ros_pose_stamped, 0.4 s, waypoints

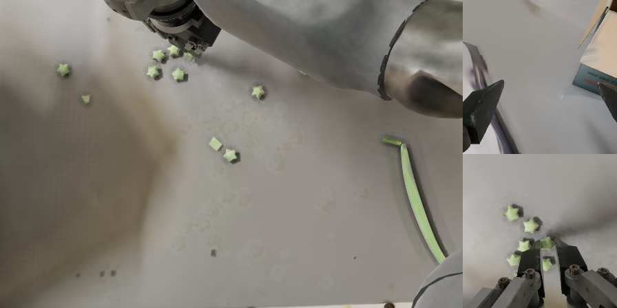R 454 -78 21, 0 -1 -100, -46 -89 0, 15. L 289 580 254, 71 -39 -59, -47 -88 1, 88. Camera 146 -197 857, 21 8 -97, 3 -100 -8
right_pose: {position: {x: 0.4538, y: -0.0776, z: 0.0214}, orientation: {x: 0.972, y: -0.234, z: 0.002, w: 0.002}}
right_gripper: {position: 0.0154}
left_pose: {position: {x: 0.2889, y: 0.5805, z: 0.2544}, orientation: {x: 0.866, y: -0.214, z: 0.437, w: 0.116}}
left_gripper: {position: 0.0882}

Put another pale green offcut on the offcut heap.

right_pose: {position: {x: 0.4511, y: -0.0770, z: 0.0144}, orientation: {x: 0.973, y: -0.232, z: 0.000, w: 0.003}}
right_gripper: {position: 0.0184}
